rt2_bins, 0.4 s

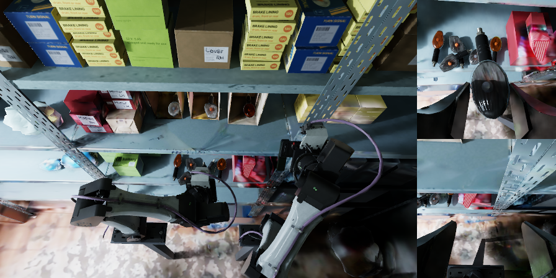R 190 -292 499, 85 1 -53, 1 -100 0, 87. L 156 -4 322, 92 -10 -38, -6 -99 12, 51. Camera -163 -20 1143, 54 1 -84, 2 -100 1

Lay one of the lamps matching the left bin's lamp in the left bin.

0 128 128 128 128 128 128 0 130 161 189 126 119 104 225
